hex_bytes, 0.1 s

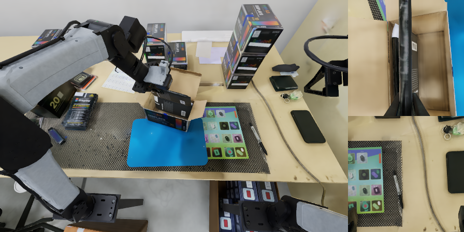R 360 260 223, 2 89 45, 100 0 -3, 98. L -58 386 337, 55 84 4, -35 27 -90, 10. Camera 563, -3 86 51, 100 3 0

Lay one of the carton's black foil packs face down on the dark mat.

8008008008008008000007F580F8167F48087F5F66
